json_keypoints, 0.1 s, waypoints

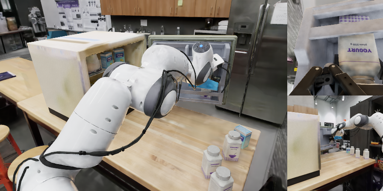R 883 -165 196, 65 -2 -76, 3 100 0, 57. Camera -130 -322 622, 78 44 -44, 47 -88 -4
{"arm": {"points": [804.7, -162.1, 287.1, 881.7, -203.2, 196.2, 884.2, -126.0, 196.2]}}

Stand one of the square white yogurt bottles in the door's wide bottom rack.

{"arm": {"points": [804.2, -161.7, 286.7, 881.3, -209.7, 196.2, 884.6, -119.5, 196.2]}}
